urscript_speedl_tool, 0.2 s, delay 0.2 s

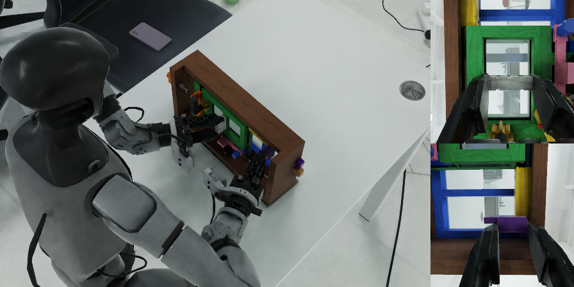R 92 913 558, 42 1 91, 0 -100 1, 28. L 8 945 663, 98 -1 20, 1 100 1, 42. Camera 1054, 0 84 55, 100 0 0

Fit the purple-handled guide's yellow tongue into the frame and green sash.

speedl(in_tool([0.016, -0.001, 0.006, -0.01, -0.01, 0.01]), a=5) # right
rq_move(187) # right
speedl(in_tool([0.000, 0.000, 0.000, 0.00, 0.00, 0.00]), a=5) # left
rq_move(255) # left
